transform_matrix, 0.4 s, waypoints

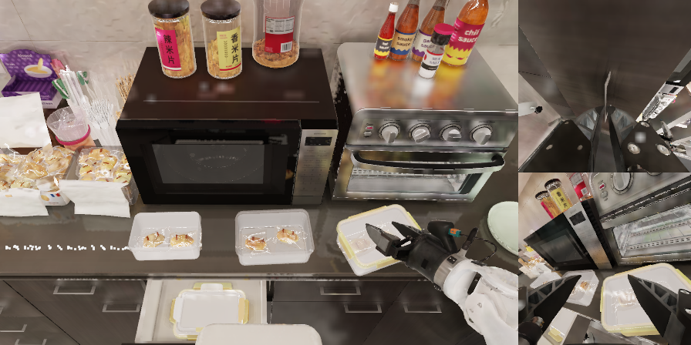R 448 -270 177, 80 49 -34, 34 -85 -40, 76. L 214 139 -111, 82 -53 -22, 26 1 97, 3. Camera 0 3 854, 66 1 -75, 2 -100 1
right matrix: 0.488 0.342 0.803 0.448 -0.208 -0.848 0.487 -0.270 0.848 -0.405 -0.343 0.177; gripper: 0.076
left matrix: 0.513 0.262 0.817 0.214 0.846 0.007 -0.533 0.139 -0.145 0.965 -0.218 -0.111; gripper: 0.003

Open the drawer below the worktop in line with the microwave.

right matrix: 0.495 0.336 0.802 0.448 -0.205 -0.852 0.483 -0.270 0.845 -0.403 -0.353 0.177
left matrix: 0.519 0.265 0.813 0.184 0.842 0.005 -0.539 0.138 -0.146 0.964 -0.221 -0.111; gripper: 0.000
